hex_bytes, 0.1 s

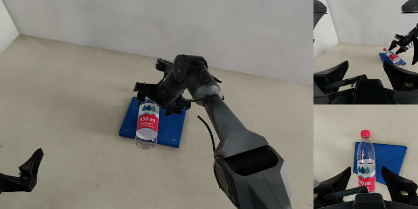R -9 603 443, -38 91 19, 91 40 -11, 85. L -307 500 245, 19 27 94, 98 -4 -19, 99. Camera 691, 0 80 60, 100 0 0

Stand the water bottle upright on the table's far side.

7E780785B7FE7E68072DB800800800800800800000
